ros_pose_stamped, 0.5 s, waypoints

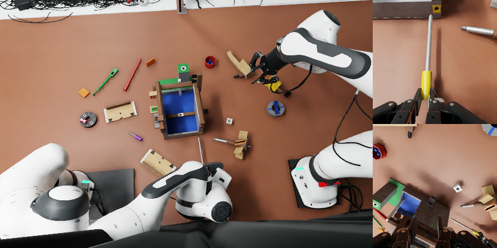R 351 -258 272, -4 50 -87, -83 -49 -25, 35. L 26 -50 41, 50 7 -86, 8 -100 -3, 16. Camera -165 28 1171, 35 -1 -94, -6 -100 -1
right_pose: {position: {x: 0.3510, y: -0.2584, z: 0.2721}, orientation: {x: -0.853, y: 0.454, z: 0.137, w: 0.218}}
right_gripper: {position: 0.0348}
left_pose: {position: {x: 0.0260, y: -0.0498, z: 0.0413}, orientation: {x: -0.965, y: -0.037, z: -0.259, w: 0.024}}
left_gripper: {position: 0.0159}

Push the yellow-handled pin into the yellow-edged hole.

right_pose: {position: {x: 0.3508, y: -0.2583, z: 0.2722}, orientation: {x: -0.853, y: 0.454, z: 0.137, w: 0.218}}
right_gripper: {position: 0.0342}
left_pose: {position: {x: 0.0350, y: -0.0608, z: 0.0361}, orientation: {x: -0.963, y: -0.048, z: -0.265, w: 0.013}}
left_gripper: {position: 0.0000}
